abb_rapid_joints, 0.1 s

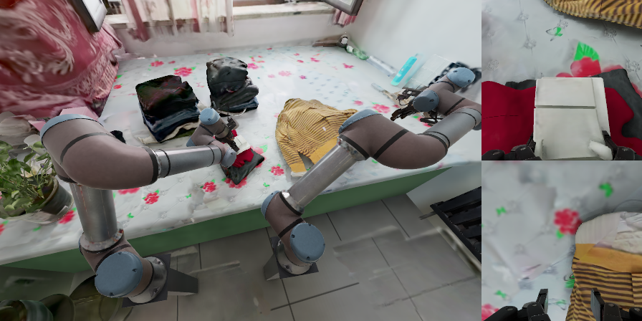R joints 23 -42 43 -105 -73 -67, 530 -1025 223, 36 -12 -92, -2 99 -13, 51. L joints 44 -64 101 -152 -94 -160, 566 -121 105, 24 -34 -91, -91 -41 -8, 68. Camera -110 -63 844, 61 -9 -79, -15 -99 0
T_ROB_R: MoveAbsJ [22.8,-42.2,42.5,-105.0,-73.5,-67.0], vmax, fine, tool0;
T_ROB_R: g_MoveTo 51.0;
T_ROB_L: MoveAbsJ [43.6,-64.2,101.4,-152.0,-93.9,-159.8], vmax, fine, tool0;
T_ROB_L: g_MoveTo 68.0;

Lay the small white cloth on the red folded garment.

T_ROB_R: g_MoveTo 50.9;
T_ROB_L: MoveAbsJ [43.6,-63.7,101.7,-152.4,-93.7,-159.7], vmax, fine, tool0;
T_ROB_L: g_MoveTo 87.3;
